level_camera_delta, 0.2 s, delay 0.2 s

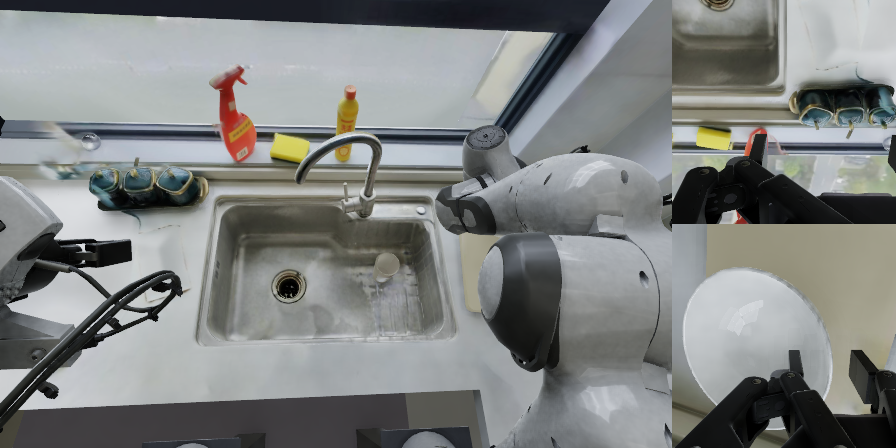R 455 794 441, 41 91 1, -91 41 -4, 42. L -312 469 188, -1 88 48, -100 0 -3, 89. Camera 867, 6 89 45, 100 -7 0

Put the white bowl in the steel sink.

R499499498500500500499
